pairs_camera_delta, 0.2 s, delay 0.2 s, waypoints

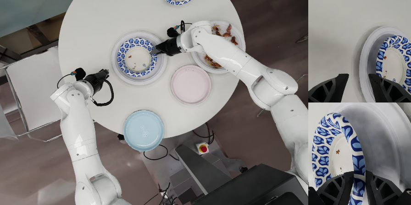R -5 -229 960, -72 9 68, 67 -12 73, 8. L -215 -126 900, 22 -45 86, 74 -50 -45, 26. Camera 971, 0 -10 -100

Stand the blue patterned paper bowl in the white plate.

R: position x=+2 y=+0 z=+2 rotation rx=+0.2 ry=+0.5 rz=-0.1 grip=-2 | L: position x=-1 y=+0 z=+0 rotation rx=+0.1 ry=+0.0 rz=+0.0 grip=-1
